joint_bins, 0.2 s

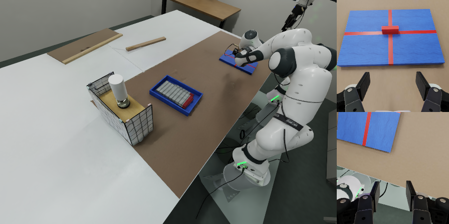R joints -17 -35 -10 -125 -6 90 -45, 311 -571 328, 0 0 -100, 34 -94 0, 40. L joints -38 28 -19 -100 -33 156 63, 448 -259 120, 5 -65 -76, -100 -7 -1, 78. Camera 264 981 717, 32 -49 -81, -74 -66 11

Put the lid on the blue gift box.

128 128 128 128 128 128 128 117 124 139 127 141 129 130 127 228
